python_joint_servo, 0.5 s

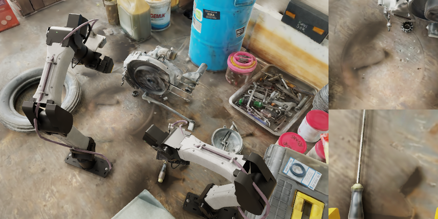R joints 73 69 49 -61 22 61, 119 -76 118, 40 4 -92, 18 -98 3, 67. L joints 13 78 99 -84 6 12, 278 312 312, 48 0 -88, -1 -100 0, 94. Camera -291 -192 983, 55 21 -80, 36 -93 0
right.servo_j([1.282, 1.207, 0.863, -1.066, 0.384, 1.064])
right.gripper.move(0.067)
left.servo_j([0.226, 1.353, 1.724, -1.459, 0.113, 0.211])
left.gripper.move(0.094)

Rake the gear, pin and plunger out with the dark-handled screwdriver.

right.servo_j([1.571, 1.405, 0.760, -0.896, 0.449, 1.446])
right.gripper.move(0.059)
